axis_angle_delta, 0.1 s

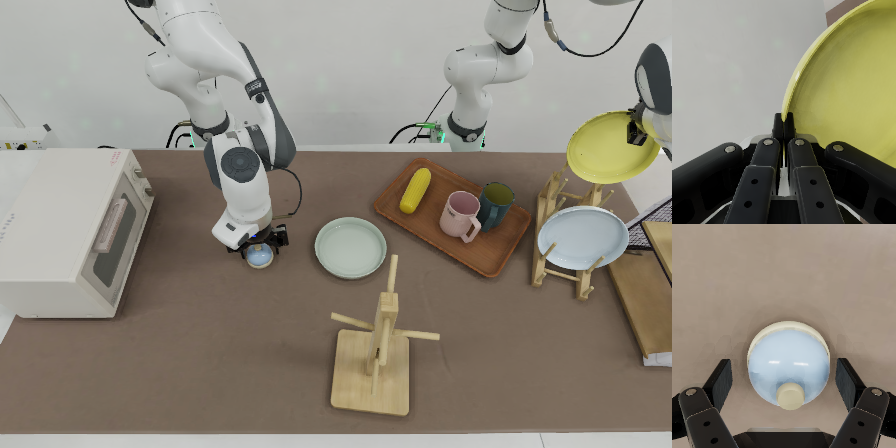R 509 -213 24, -7 -2 -100, 15 -99 1, 80. L 354 621 336, -76 32 -57, 53 -20 -82, 4. Camera 1049 -55 881, -59 3 -81, 2 100 2

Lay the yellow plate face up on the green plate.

right position: -0.1 0.7 -0.1; rotation: 0.77 0.62 -0.12 0.8; gripper: 8.7
left position: -0.5 0.0 5.1; rotation: -0.33 0.94 0.09 1.7; gripper: 0.0
